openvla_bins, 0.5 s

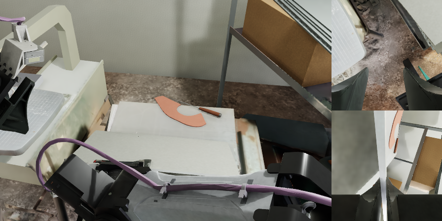R -45 112 627, 5 -26 96, 6 -96 -26, 4. L -294 18 593, 36 33 87, 75 46 -48, 53. Camera 666, 0 -71 -70

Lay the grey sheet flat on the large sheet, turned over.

129 128 128 128 127 127 0 128 128 128 128 128 128 155
